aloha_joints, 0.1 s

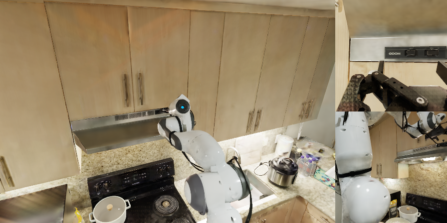R joints -4 -9 4 -103 -6 160 8, 708 6 973, 91 -4 -41, 4 100 0, 88. Camera -406 270 1417, 91 -20 -37, -22 -98 0
[-0.066, -0.156, 0.069, -1.793, -0.103, 2.798, 0.143, 1.00]

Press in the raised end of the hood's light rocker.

done
